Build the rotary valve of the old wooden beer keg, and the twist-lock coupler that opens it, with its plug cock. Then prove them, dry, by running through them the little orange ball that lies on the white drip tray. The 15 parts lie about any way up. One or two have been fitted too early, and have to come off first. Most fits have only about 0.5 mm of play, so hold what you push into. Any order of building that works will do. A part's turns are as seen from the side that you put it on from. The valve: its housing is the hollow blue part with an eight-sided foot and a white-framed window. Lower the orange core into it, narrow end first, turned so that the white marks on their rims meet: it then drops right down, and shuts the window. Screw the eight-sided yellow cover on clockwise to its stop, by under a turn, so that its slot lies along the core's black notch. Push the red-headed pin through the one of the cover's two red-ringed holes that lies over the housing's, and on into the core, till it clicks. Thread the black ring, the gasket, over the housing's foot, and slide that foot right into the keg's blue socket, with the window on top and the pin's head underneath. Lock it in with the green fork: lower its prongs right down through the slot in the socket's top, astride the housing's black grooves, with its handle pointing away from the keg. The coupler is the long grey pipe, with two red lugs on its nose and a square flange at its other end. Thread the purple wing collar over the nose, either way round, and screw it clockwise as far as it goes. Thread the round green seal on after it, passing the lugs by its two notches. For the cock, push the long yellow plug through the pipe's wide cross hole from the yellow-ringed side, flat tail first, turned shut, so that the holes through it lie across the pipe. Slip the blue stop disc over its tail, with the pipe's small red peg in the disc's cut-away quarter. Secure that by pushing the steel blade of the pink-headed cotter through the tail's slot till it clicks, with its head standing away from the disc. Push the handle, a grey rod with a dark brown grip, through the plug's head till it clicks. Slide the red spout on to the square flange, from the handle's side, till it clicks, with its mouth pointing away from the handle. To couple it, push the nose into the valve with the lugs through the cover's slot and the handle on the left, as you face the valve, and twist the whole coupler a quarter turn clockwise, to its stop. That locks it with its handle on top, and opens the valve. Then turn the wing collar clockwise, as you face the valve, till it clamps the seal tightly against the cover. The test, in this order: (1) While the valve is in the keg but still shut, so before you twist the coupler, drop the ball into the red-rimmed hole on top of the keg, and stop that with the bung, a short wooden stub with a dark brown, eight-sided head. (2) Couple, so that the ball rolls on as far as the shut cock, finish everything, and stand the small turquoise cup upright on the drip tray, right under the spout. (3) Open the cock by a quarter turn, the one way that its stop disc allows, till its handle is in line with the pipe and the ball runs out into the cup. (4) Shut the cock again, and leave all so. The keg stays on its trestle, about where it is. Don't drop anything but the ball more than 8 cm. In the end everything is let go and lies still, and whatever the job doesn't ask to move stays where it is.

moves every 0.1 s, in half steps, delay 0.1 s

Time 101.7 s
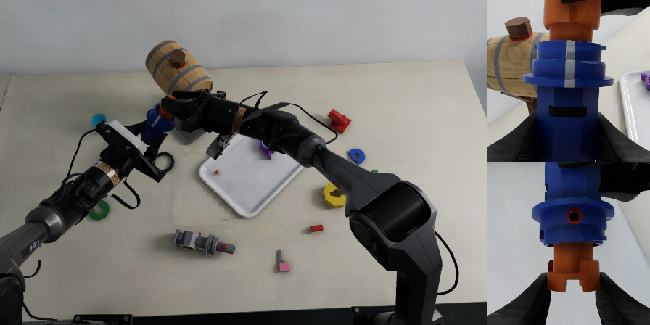C564 R465644357406507534468447422038 L456660351548528583576535445041

R486518493
R486518493
R486518493
R489516494
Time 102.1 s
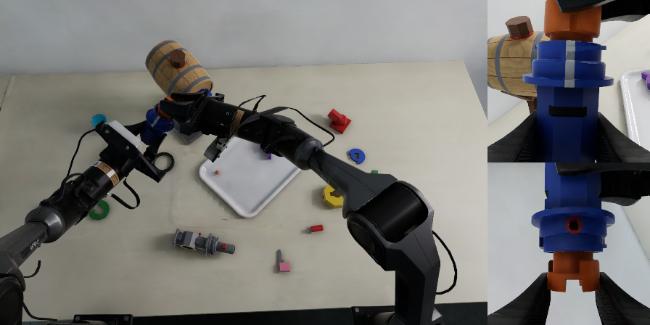C564 R464645357406507535467447422038 L456661351548528583576535445041

R491516495
R491516495
R491516493
R491516493
R492514497
R494514496
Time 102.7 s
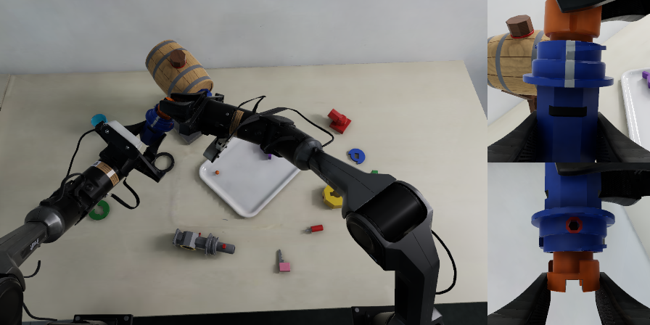C564 R464645357407506535467447422038 L456661351547528583576536445041

R494512496
R495512498
R497510497
R497510497
